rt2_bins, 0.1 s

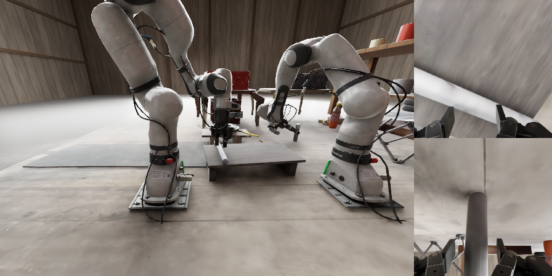R 539 -468 76, -1 -86 -50, 100 -1 -1, 56. L 129 144 138, -20 2 -98, -78 -60 15, 55. Camera -607 215 436, 94 0 -33, 0 -100 0

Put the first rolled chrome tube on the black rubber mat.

0 128 127 128 128 129 129 126 128 128 128 136 126 168 96
